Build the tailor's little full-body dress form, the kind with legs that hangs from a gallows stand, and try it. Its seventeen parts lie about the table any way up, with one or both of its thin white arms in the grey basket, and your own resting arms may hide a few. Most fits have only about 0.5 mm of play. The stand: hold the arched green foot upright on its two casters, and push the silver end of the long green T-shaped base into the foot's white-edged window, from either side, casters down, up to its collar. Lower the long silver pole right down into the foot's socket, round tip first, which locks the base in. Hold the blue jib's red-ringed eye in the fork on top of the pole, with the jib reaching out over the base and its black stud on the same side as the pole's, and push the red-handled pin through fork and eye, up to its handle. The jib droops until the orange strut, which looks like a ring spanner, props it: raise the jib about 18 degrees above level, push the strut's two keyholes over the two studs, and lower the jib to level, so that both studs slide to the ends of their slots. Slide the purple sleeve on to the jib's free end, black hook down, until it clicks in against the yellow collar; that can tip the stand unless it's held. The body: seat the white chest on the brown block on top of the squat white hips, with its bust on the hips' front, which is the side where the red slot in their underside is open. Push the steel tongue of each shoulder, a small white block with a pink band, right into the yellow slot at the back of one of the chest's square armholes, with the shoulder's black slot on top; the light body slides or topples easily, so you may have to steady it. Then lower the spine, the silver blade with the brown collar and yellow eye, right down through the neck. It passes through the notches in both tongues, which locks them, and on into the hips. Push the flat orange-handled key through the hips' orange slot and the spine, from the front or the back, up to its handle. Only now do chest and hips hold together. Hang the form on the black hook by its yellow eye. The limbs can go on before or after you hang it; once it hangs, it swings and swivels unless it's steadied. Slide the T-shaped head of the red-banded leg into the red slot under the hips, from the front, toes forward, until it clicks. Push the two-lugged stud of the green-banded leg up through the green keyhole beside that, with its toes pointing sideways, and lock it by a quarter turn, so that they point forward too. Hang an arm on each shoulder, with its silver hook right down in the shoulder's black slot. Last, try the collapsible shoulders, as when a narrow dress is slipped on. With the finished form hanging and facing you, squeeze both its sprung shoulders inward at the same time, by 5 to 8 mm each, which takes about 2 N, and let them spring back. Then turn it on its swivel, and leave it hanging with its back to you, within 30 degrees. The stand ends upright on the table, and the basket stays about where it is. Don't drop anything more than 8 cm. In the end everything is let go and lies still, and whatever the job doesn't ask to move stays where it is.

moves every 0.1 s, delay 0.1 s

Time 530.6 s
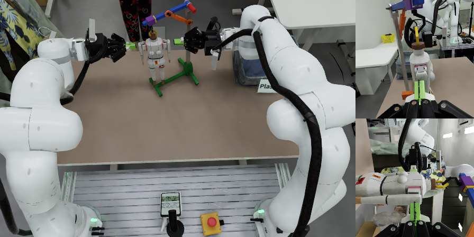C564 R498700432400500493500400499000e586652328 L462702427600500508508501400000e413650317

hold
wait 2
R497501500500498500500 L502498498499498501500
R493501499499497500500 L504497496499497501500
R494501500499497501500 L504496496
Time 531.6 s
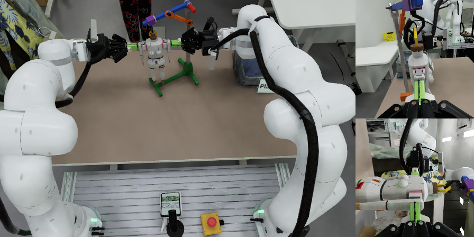C564 R495701431401499490501400500000e585653329 L464701426599501510510500401000e412648314

R495499501 L505500501
R495499501 L505500501
R495499501 L505500501
R496500500 L504500501
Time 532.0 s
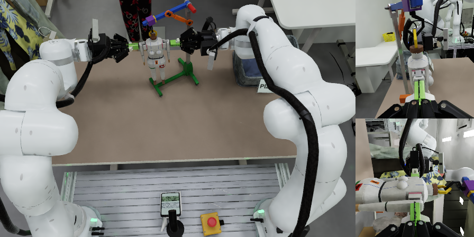C564 R494701431401499490501400500000e584653329 L465701427599501510510500401000e412648314

R497499500 L503500501
R498499500 L503500501
R498499501 L502500501
R498499501
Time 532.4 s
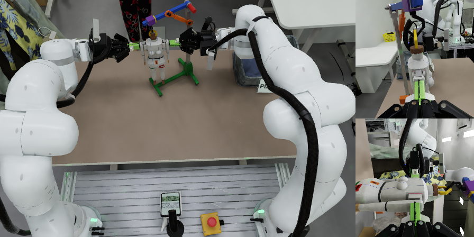C564 R494701431401499490501400500000e584653329 L465701427599501511511500401000e412648314

R498499501
hold
hold
hold
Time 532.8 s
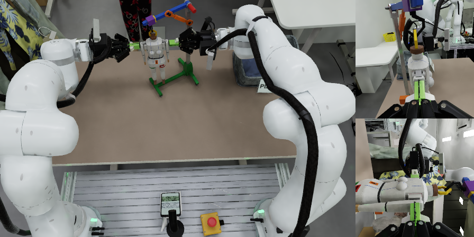C564 R493701432401499490501400500000e584653329 L465701427599501511511500401000e412648314

hold
R501500500 L499500500
R503500500 L497500499
R504500500 L496500499
R505500499 L495500498
R505500499 L495500498
R506500499 L495500498
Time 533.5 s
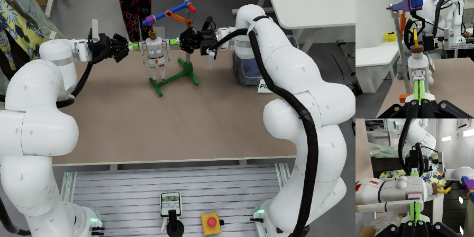C564 R494701432400499490501400500000e584653329 L464701427599501511511500401000e412648314

R507500498 L494500498
R508501498 L493500498
R507501498 L493500499
R505500498 L496499499
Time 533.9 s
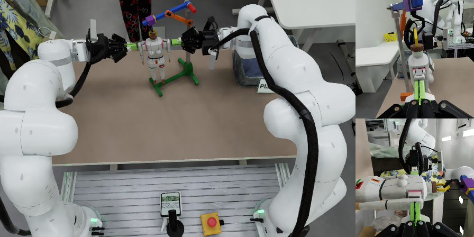C564 R496701432400499490501400500000e585653330 L462701427599500511511500401000e412648314

R502500498 L499500499
R502500498
R502500499
L498500499
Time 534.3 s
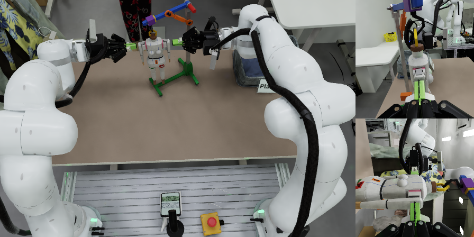C564 R497701432401499490501400500000e585653329 L462701427599500511511500401000e411648314

L498500499
hold
hold
hold
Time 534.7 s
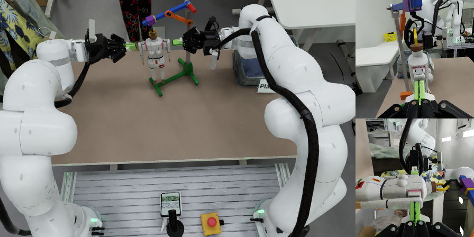C564 R497701432401499490501400500000e585653329 L462701426599501511511500401000e411648314

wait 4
R509499497501499499540 L486502496497500501540
R518499493503497497540 L471503492494500501540
R503494472511489492537 L464504470483503505540
R480491453518482487527 L470506451473505510538
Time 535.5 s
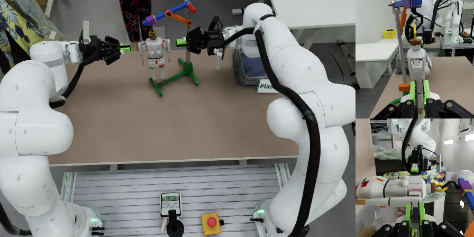C564 R502700427402505482497400491022e586651327 L452703421600505509509487401021e402646309

R468491445522479484518 L479500449478504514529
R485496471514489490508 L485497467489501512520
R494498471514488490500 L482496462489501516511
R496499461522481487500 L475501455489497526500e452507437
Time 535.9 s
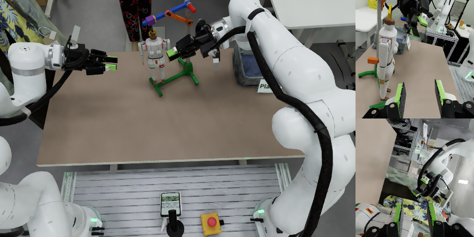C564 R494698409411528464486408463040e587647319 L444703402597525500510462408050e377644288

R490490451527477483500 L464494452495493533500
R499488463528479485500 L462495464499489530500
R509494470528479486500 L471505477500489526500
R513491478528479485500 L482506491502491518500
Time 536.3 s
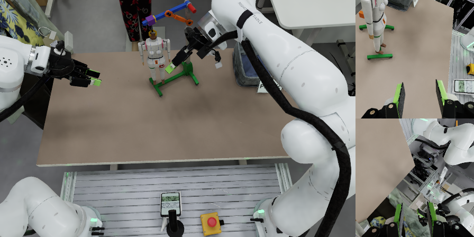C564 R494693391435563457489436424040e590643310 L430700386576564510537469413050e367647263

R514485481529480485500 L485501494502493513500
R516486492529480484500 L491500497500495506500
R516491500528481484500 L498501499
R511500513526480481500 L502502501
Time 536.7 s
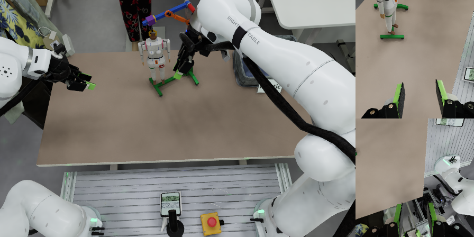C564 R501687385463590475508476403040e591641304 L426700384567572515546475415050e369648256

R507508521524480479500 L501501501
R500515531522480477500
R495517536521480476500
R489512538521480475500
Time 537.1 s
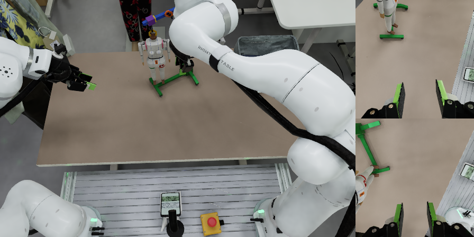C564 R502693396499600504536504407040e584643306 L426700384567572515546475415050e369648256

R485506538520479475500
R479498537520479475500
R476494536520479475500
R469488530519480476500
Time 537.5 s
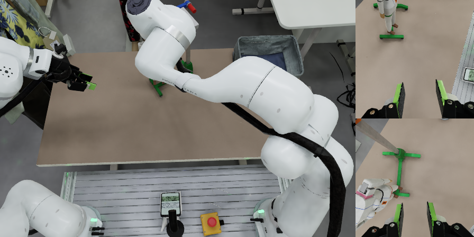C564 R496695409525590534564511424040e571649311 L426701384568572515546474415050e369648256

R466484527518481478500
R466482521516484481500
R467483515514487483500
R473485509511490487500
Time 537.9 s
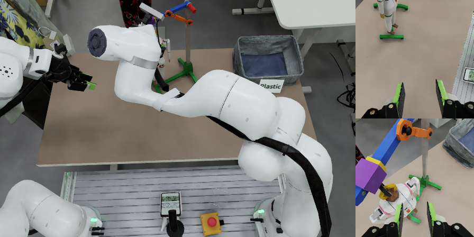C564 R480688419538564567586503449040e558657312 L426700384568572515546474415050e369648256

R478489506508493491500
R490494503504497496500
R496498502
Re502500504
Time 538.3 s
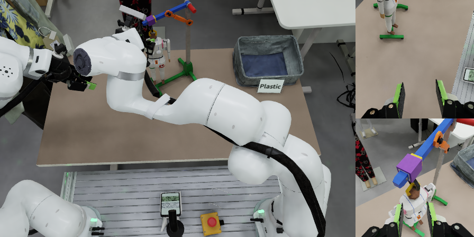C564 R475685421538556574589500454040e553660312 L426700384568572515546474415050e369648256

hold
hold
R498500499
R498500499
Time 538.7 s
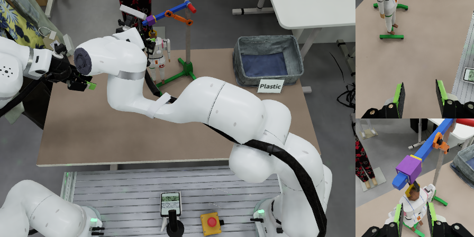C564 R475685420538556574589500454040e553660313 L426700384568572515546474415050e369648256

hold
hold
hold
hold
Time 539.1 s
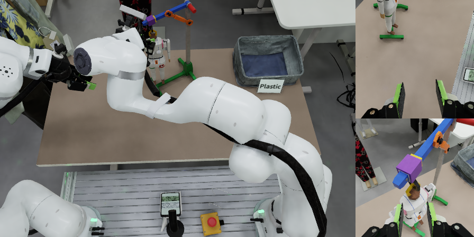C564 R475686421538556574589500454040e553660313 L426700384568572515546474415050e369648256

hold
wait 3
R503506508
R506511515
R508515520
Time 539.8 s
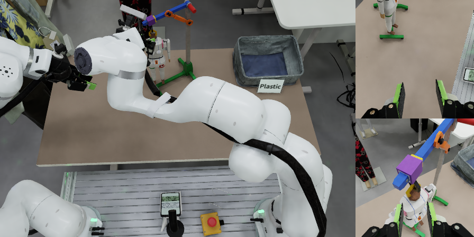C564 R476688424538556573589500454040e554660314 L426700384568572515546474415050e369648256

R509513518
R507510513
R506508510
R503504504
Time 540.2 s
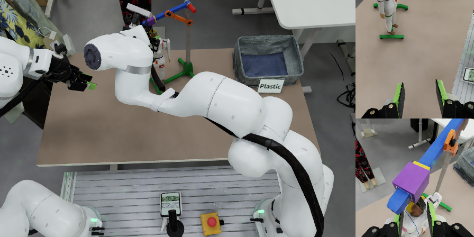C564 R479692430538556573589500454040e554661316 L426700384568572515546474415050e369648256

hold
R500499499500499500460
R500500499500500500460
R501500500500500500463
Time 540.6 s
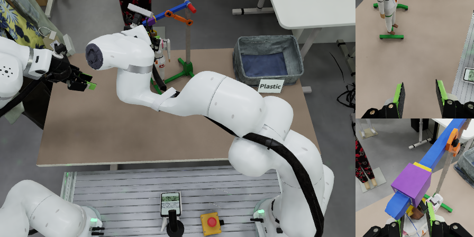C564 R479693430538556574589500454027e555661316 L426700384568572515546474415050e369648256

R500500500500500500473
R500500500500500500473
R500500500500500500473
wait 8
R500501500500495500490
R500501500500489500490
R501501500500485500490
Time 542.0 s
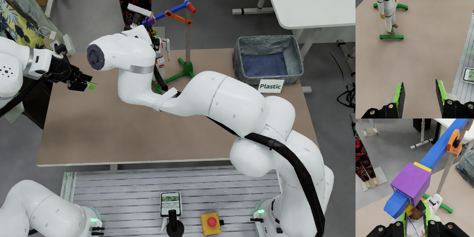C564 R479693431532556576592500461026e558658315 L426700384568572515546474415050e369648256

R501501500500484500490
R500501500500483500490
R500501500500481500490
R501501499501479500490
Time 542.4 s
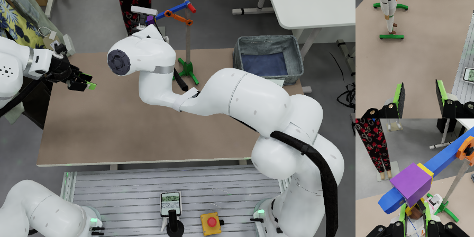C564 R479693431515557581598500482026e568650311 L426700384568572515546474415050e369648256

R500501499501479500490
R500501499500479500490
R500501500500478500490
R500501499500477500490
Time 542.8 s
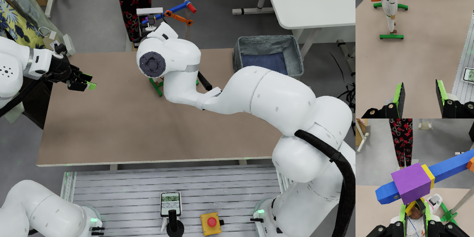C564 R479692431485556582598500518026e580644307 L426700384568572515546474415050e369648256

R500501499500478500490
R500501499499479500490
R499501499499479500490
R500501499500479500490
